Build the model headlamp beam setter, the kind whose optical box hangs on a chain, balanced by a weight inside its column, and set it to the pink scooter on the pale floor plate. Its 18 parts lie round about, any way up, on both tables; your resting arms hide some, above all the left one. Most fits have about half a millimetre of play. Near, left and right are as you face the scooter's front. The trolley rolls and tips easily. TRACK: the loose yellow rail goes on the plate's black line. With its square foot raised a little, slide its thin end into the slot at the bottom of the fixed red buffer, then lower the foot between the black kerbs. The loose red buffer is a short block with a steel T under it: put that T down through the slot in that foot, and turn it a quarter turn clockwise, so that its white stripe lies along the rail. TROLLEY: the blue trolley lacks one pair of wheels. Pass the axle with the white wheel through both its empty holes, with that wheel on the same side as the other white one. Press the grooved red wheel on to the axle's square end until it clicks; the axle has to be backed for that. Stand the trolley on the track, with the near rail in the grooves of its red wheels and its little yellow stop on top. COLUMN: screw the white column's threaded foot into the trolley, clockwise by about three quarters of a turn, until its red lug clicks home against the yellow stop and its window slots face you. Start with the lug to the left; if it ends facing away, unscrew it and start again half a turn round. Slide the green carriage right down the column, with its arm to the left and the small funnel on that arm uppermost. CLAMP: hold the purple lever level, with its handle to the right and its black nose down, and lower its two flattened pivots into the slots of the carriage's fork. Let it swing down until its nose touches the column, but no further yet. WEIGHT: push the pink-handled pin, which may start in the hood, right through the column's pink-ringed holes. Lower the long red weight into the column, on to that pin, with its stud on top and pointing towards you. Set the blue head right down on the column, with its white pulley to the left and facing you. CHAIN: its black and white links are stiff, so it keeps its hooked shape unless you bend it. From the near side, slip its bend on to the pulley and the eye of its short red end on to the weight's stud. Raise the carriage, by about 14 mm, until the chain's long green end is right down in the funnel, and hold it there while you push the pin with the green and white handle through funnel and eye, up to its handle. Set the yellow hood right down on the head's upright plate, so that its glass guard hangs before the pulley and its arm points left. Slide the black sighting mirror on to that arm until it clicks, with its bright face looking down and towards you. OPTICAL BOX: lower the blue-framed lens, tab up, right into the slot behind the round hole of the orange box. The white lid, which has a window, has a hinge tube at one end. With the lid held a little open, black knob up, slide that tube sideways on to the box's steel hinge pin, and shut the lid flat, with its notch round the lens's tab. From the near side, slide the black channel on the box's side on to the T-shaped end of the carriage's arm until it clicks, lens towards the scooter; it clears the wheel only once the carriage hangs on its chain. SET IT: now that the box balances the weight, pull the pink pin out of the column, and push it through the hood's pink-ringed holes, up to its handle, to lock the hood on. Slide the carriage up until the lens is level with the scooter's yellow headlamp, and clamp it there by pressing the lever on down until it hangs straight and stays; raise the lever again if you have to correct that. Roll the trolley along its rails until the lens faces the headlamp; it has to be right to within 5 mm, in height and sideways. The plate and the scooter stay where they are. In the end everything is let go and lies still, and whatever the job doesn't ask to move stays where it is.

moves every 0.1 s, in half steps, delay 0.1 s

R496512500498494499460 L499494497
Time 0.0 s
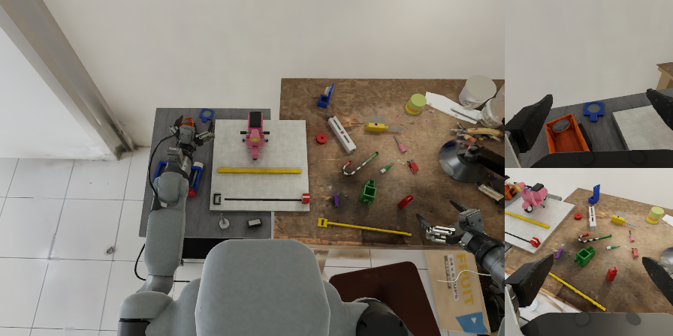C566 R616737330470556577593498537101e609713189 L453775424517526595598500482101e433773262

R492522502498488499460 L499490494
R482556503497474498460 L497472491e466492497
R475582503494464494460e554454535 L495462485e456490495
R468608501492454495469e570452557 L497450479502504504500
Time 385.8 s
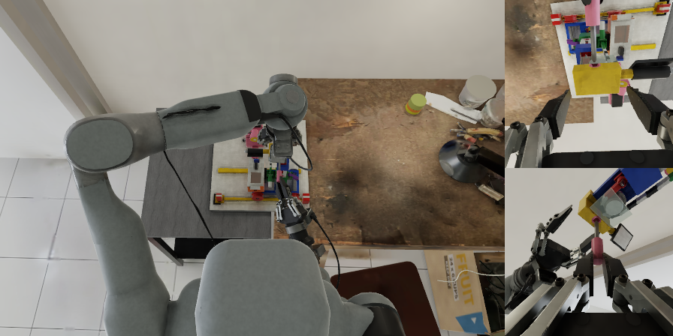C566 R516738351466464587432574504014e586756207 L518734373504597525400503504065e434639325

L499520502
L500520500
L500514500
L501514498
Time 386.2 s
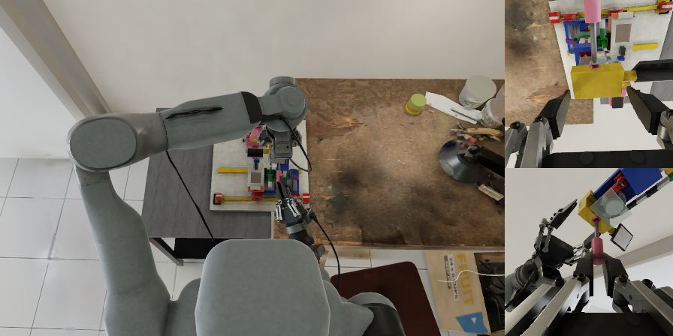C566 R516738351466464587432574504014e586756207 L518737374504597525400503504065e434640325

L500516500
L500516500
L498510499
L501504498
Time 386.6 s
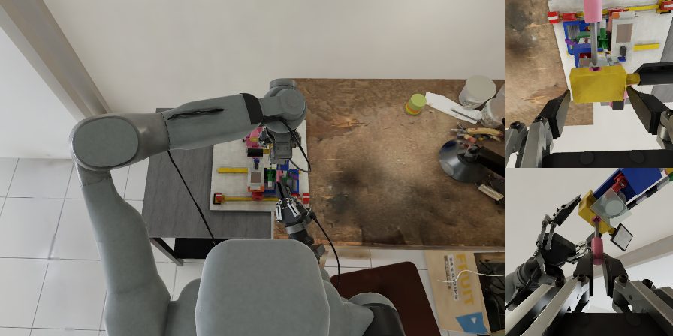C566 R516738351466464587432574504014e586756207 L518739374503597525400503504065e435640326

hold
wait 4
L498502499498500499460
L500502500498500499460
L500500500498500499460
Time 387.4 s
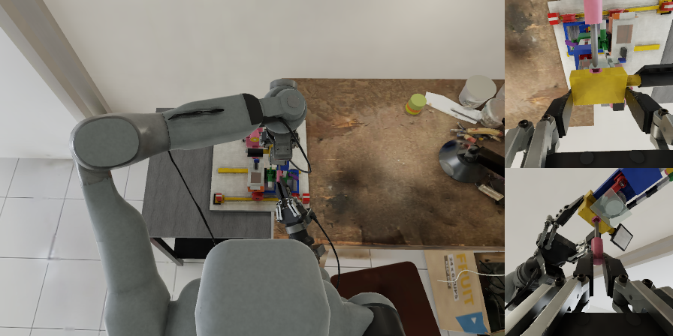C566 R516738351466464587432574504014e586756207 L518739374504597524400503504057e435641326

L500500500498500499460
L500500500500500500460
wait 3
R500500504500502500507
R498500506
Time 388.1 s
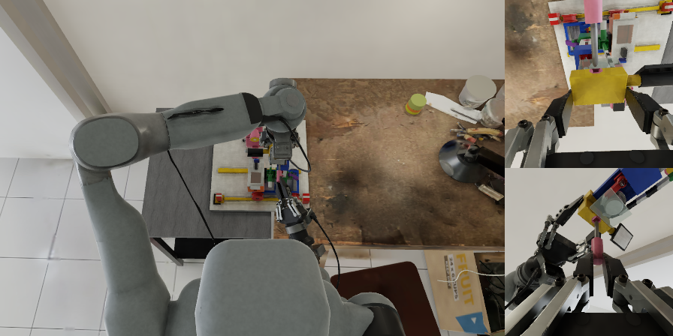C566 R516738351466464587432573504014e586756207 L518739374504597524400503504057e435641326

R499500509
R500502512
R500500512
R502500511
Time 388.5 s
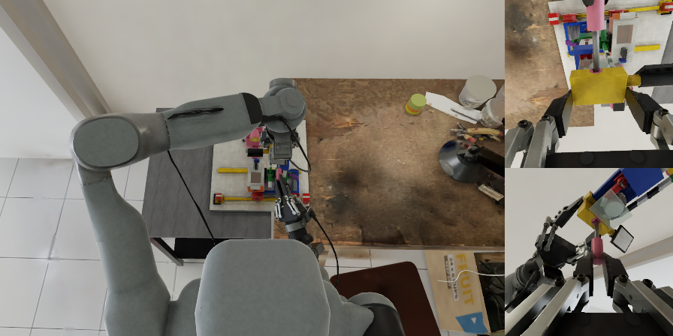C566 R516738353467464587432573504014e585757208 L518739374504597524400503504057e435641326

R502500511
R502502511
R502502511
R501500513
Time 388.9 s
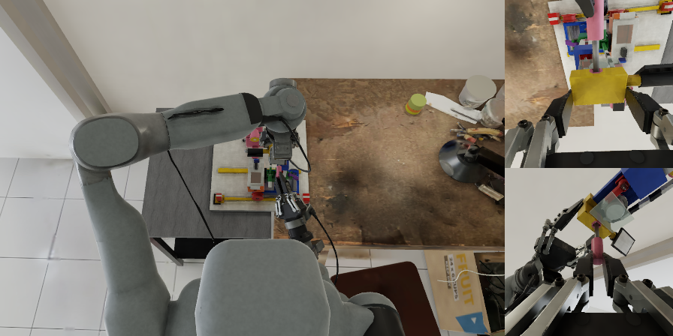C566 R516738354467464587432573504014e584758210 L518739374504597524400503504057e435641326

R501500513e509506515
R502500511e509506515
R501500510
R501502510
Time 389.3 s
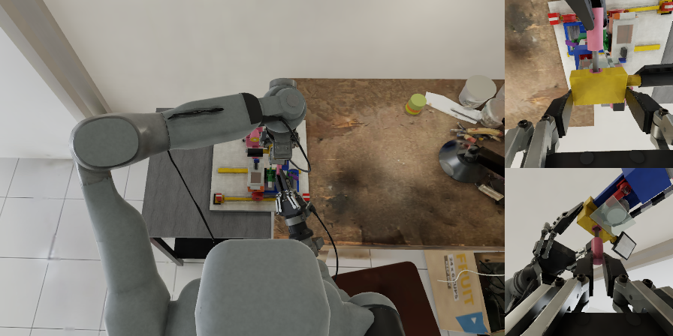C566 R516738356467464587432573504014e585759212 L518739374504597524400503504057e435641326

R501502510
R502500511
R501500513
R501500513
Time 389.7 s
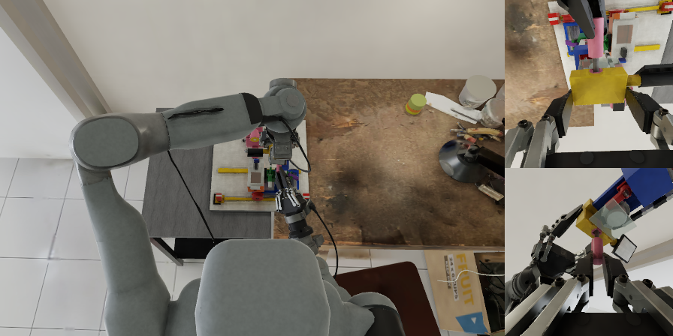C566 R516738358467464587432573504014e585760214 L518739374504597524400503504057e435641326

R501500513
R502500511
R502500511
R502500511
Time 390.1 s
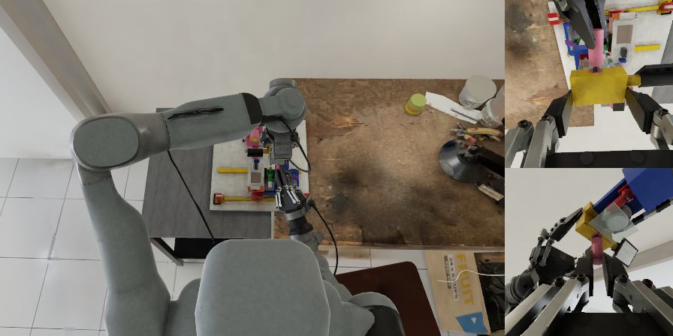C566 R516738360467464587432573504014e585761215 L518739374504597524400503504057e435641326

R502500511e509504515
R502500511e509504515
R501500510
R500500507
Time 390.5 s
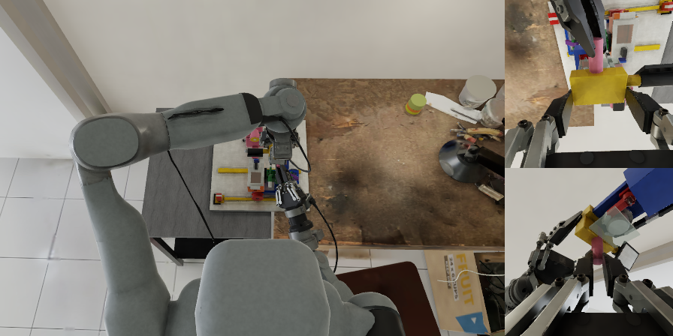C566 R516738362467464587432573504014e585762217 L518739374504597524400503504057e435641326

R500500500
hold
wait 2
R500500500500500500520 L499500497498500499514
R500500500500500500520 L499500497498500499509
